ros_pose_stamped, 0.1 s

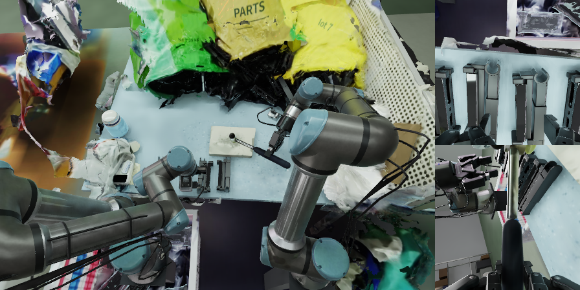R 389 -159 148, -76 51 -40, 27 -31 -91, 29. L 332 158 84, 30 2 -95, -4 100 0, 70. Camera -123 28 1038, 53 2 -85, 3 -100 0
right_pose: {position: {x: 0.3887, y: -0.1590, z: 0.1484}, orientation: {x: -0.757, y: -0.355, z: 0.285, w: 0.470}}
right_gripper: {position: 0.0291}
left_pose: {position: {x: 0.3316, y: 0.1583, z: 0.0841}, orientation: {x: -0.021, y: 0.988, z: 0.005, w: 0.152}}
left_gripper: {position: 0.0699}

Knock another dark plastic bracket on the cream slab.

right_pose: {position: {x: 0.3886, y: -0.1590, z: 0.1485}, orientation: {x: -0.757, y: -0.355, z: 0.284, w: 0.469}}
right_gripper: {position: 0.0004}
left_pose: {position: {x: 0.3202, y: 0.0993, z: 0.0910}, orientation: {x: 0.010, y: 0.986, z: -0.002, w: 0.166}}
left_gripper: {position: 0.0705}
